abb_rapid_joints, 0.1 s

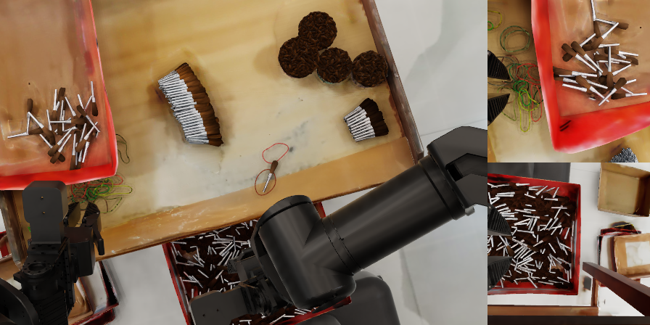R joints -87 -10 107 -114 -96 59 -21, 232 94 -13, -1 28 -96, 100 8 1, 23. L joints -102 83 -112 -124 116 44 38, 401 301 60, 40 -11 -91, -26 -97 0, 14. Camera 371 64 1062, 4 -2 -100, -26 -97 1
T_ROB_R: MoveAbsJ [-86.7,-10.1,106.5,-113.7,-95.7,58.7,-20.6], vmax, fine, tool0;
T_ROB_R: g_MoveTo 22.6;
T_ROB_L: MoveAbsJ [-101.7,82.6,-112.3,-123.9,116.4,44.4,38.2], vmax, fine, tool0;
T_ROB_L: g_MoveTo 13.7;

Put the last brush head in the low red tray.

T_ROB_R: MoveAbsJ [-90.8,-11.4,102.6,-116.5,-86.6,64.3,-7.2], vmax, fine, tool0;
T_ROB_R: g_MoveTo 23.4;
T_ROB_L: g_MoveTo 14.4;
